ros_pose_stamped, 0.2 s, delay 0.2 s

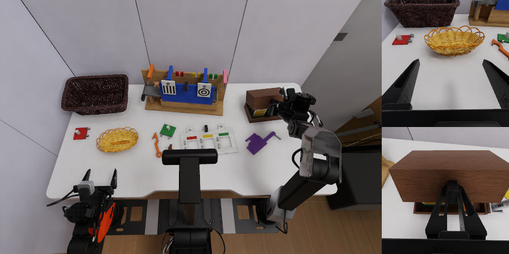R 430 -376 128, 86 11 -51, 12 -99 -1, 14. L 129 334 96, 99 2 -14, 2 -100 1, 94. Camera -113 -1 855, 50 -1 -87, -1 -100 0
right_pose: {position: {x: 0.4300, y: -0.3760, z: 0.1280}, orientation: {x: -0.866, y: -0.051, z: -0.496, w: 0.033}}
right_gripper: {position: 0.0142}
left_pose: {position: {x: 0.1287, y: 0.3344, z: 0.0960}, orientation: {x: -0.755, y: -0.011, z: -0.656, w: 0.004}}
left_gripper: {position: 0.0936}

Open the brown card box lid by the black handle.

right_pose: {position: {x: 0.4961, y: -0.3683, z: 0.1572}, orientation: {x: -0.888, y: -0.055, z: -0.456, w: 0.029}}
right_gripper: {position: 0.0113}
